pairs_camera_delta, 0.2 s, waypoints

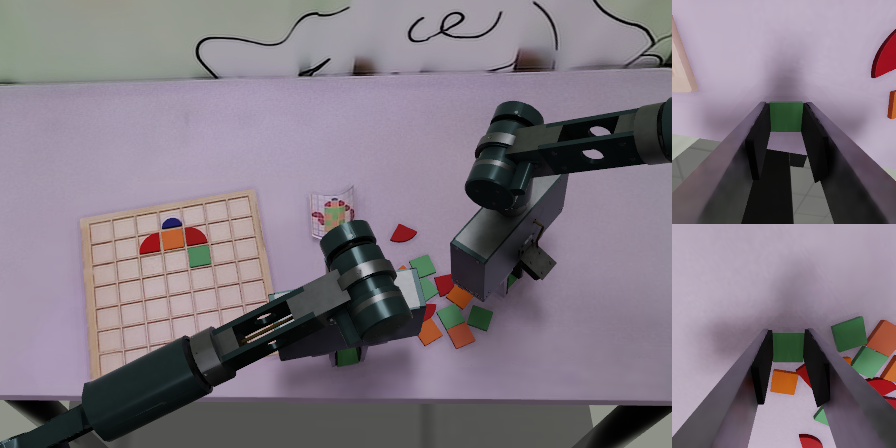R 202 63 1014, 13 54 83, -66 67 -34, 24. L 12 145 972, 0 46 89, 98 -17 8, 24. Camera 953, 0 -46 -89

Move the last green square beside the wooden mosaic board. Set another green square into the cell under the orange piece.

R: position x=-75 y=+24 z=-37 rotation rx=+0.8 ry=+2.3 rz=+16.0 grip=-11 | L: position x=-67 y=-45 z=+0 rotation rx=+0.2 ry=-0.2 rz=+0.3 grip=-7
